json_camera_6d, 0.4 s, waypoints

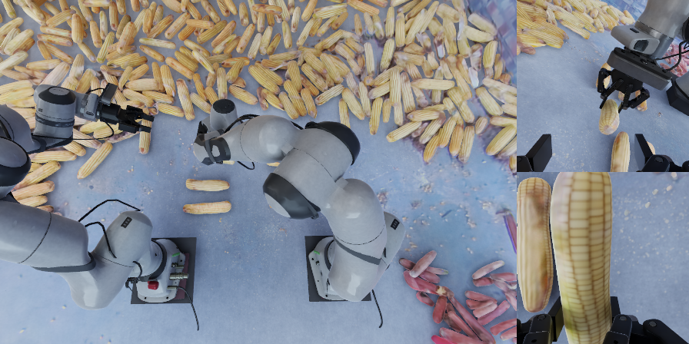R -162 -64 1128, -16 41 90, 7 -90 42, 43. L -411 -183 1002, 90 22 39, 16 65 -74, 77. Camera 1165, 0 -32 -95
{"right": {"position": [-0.162, -0.064, 1.128], "rotation": [-0.985, -0.128, -0.115, 0.068, -0.904, 0.421], "gripper": 0.043}, "left": {"position": [-0.411, -0.183, 1.002], "rotation": [0.411, -0.724, -0.553, 0.160, 0.655, -0.738], "gripper": 0.077}}

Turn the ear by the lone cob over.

{"right": {"position": [-0.185, -0.044, 1.177], "rotation": [-0.980, 0.090, 0.178, -0.027, -0.943, 0.331], "gripper": 0.002}, "left": {"position": [-0.465, -0.163, 1.009], "rotation": [0.431, -0.708, -0.560, 0.100, 0.654, -0.750], "gripper": 0.078}}
